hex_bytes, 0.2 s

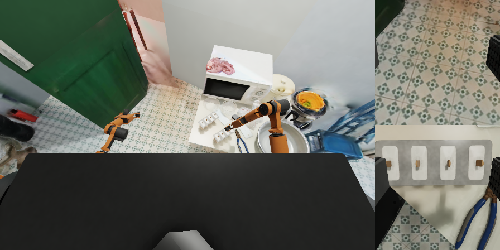R 273 753 337, -12 97 20, 86 0 50, 68. L -399 810 480, -1 70 71, 100 3 -1, 73. Base. Camera 960, 0 91 42, 100 0 0

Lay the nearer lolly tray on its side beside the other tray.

7EC7FE83480080080010E7F37FE814800800800000800800800
